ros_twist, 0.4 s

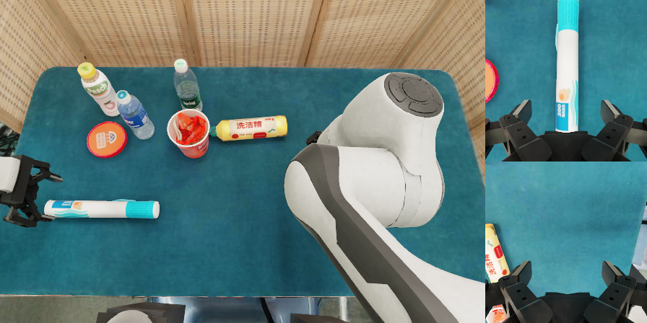R 356 -131 240, -1 18 -98, -100 -5 0, 85. L 308 448 129, 4 -31 -95, -100 -7 -1, 85. Camera 147 -15 861, 36 3 -93, 7 -100 0

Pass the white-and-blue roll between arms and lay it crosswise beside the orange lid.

right_twist: {linear: {x: 0.000, y: 0.000, z: 0.000}, angular: {x: 0.00, y: 0.00, z: 0.00}}
right_gripper: {position: 0.085}
left_twist: {linear: {x: 0.001, y: 0.003, z: 0.014}, angular: {x: 0.00, y: -0.01, z: 0.01}}
left_gripper: {position: 0.085}
